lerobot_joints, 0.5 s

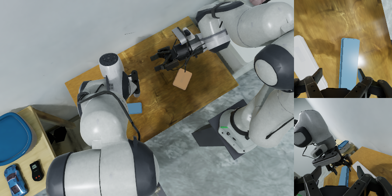R joints 36 10 -39 -149 95 97 -119, 425 -69 214, 17 97 -18, 77 -24 -59, 87. L joints -32 10 7 -140 -4 138 90, 384 120 69, -22 6 -97, -90 37 22, 88. Camera 125 140 1103, 20 -12 -97, -51 -86 0
{"right_j1.pos": 36.2, "right_j2.pos": 9.6, "right_j3.pos": -38.5, "right_j4.pos": -149.3, "right_j5.pos": 94.6, "right_j6.pos": 97.3, "right_j7.pos": -119.4, "right_grip.pos": 99, "left_j1.pos": -32.1, "left_j2.pos": 10.3, "left_j3.pos": 7.0, "left_j4.pos": -140.4, "left_j5.pos": -3.8, "left_j6.pos": 137.9, "left_j7.pos": 90.2, "left_grip.pos": 100}

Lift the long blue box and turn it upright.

{"right_j1.pos": 35.8, "right_j2.pos": 12.2, "right_j3.pos": -37.5, "right_j4.pos": -150.0, "right_j5.pos": 97.6, "right_j6.pos": 92.7, "right_j7.pos": -124.5, "right_grip.pos": 99, "left_j1.pos": -32.8, "left_j2.pos": 6.1, "left_j3.pos": 7.0, "left_j4.pos": -145.6, "left_j5.pos": 0.1, "left_j6.pos": 139.7, "left_j7.pos": 90.5, "left_grip.pos": 100}
